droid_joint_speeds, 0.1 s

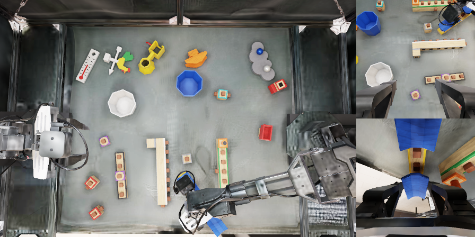R joints 20 29 0 29 71 61, -248 -101 57, -40 -28 -87, 60 -80 -1, 43. L joints -5 -47 38 4 64 -6, -8 235 270, 0 -57 -82, -100 1 0, 55. Camera -8 10 864, 10 -1 -100, 1 -100 1

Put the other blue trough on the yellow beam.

[-0.04, -0.03, 0.04, -0.01, 0.01, -0.04, 0.50, 0.00, 0.00, 0.00, 0.00, 0.00, 0.00, 0.09]
